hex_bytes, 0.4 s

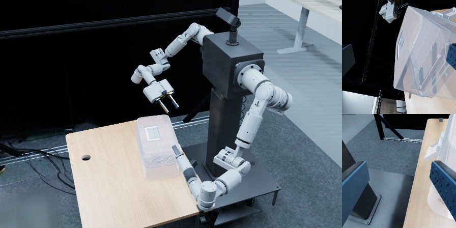R 6 1098 1660, 56 42 -71, -80 8 -59, 60. L 32 1070 1224, -33 3 94, 29 95 7, 93. Camera 1279, 0 56 83, 100 0 0

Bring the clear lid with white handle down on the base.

7FF8027F48008008005C980C7E47FD800800800015
